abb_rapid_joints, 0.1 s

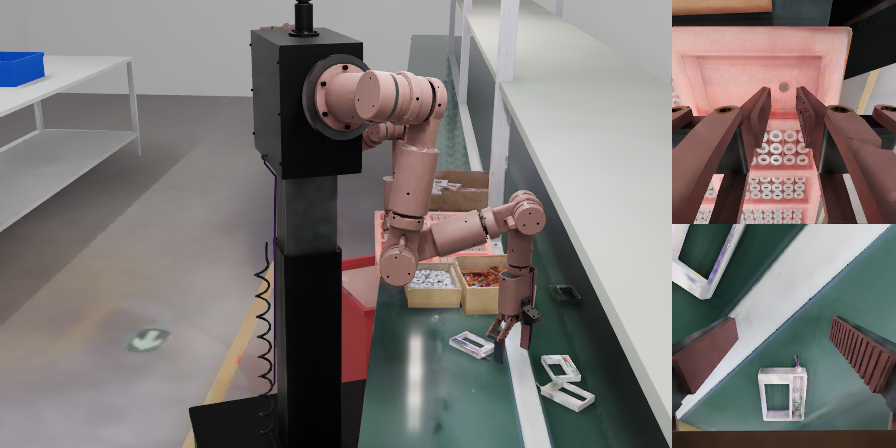R joints -99 98 126 -119 7 110 45, 327 -420 28, 1 0 -100, -92 -40 0, 78. L joints -97 -114 148 -99 4 114 37, 287 134 66, -1 0 -100, -95 32 0, 22. Torso joints 181. Base. Camera -445 -1708 849, 27 90 -34, 96 -29 0
T_ROB_R: MoveAbsJ [-98.5,98.4,126.3,-118.9,7.1,110.1,45.2], vmax, fine, tool0;
T_ROB_R: g_MoveTo 77.9;
T_ROB_L: MoveAbsJ [-96.8,-114.0,147.8,-98.8,4.0,113.9,36.9], vmax, fine, tool0;
T_ROB_L: g_MoveTo 22.5;
Set_torso [180.6];
Set_base [0.0,0.0,0.0];

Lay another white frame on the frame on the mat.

T_ROB_R: MoveAbsJ [-97.8,96.9,127.9,-117.6,8.1,110.4,44.3], vmax, fine, tool0;
T_ROB_R: g_MoveTo 78.7;
T_ROB_L: MoveAbsJ [-97.2,-113.7,147.2,-98.8,3.7,113.9,37.3], vmax, fine, tool0;
T_ROB_L: g_MoveTo 24.1;
Set_base [-0.2,-0.2,0.0];
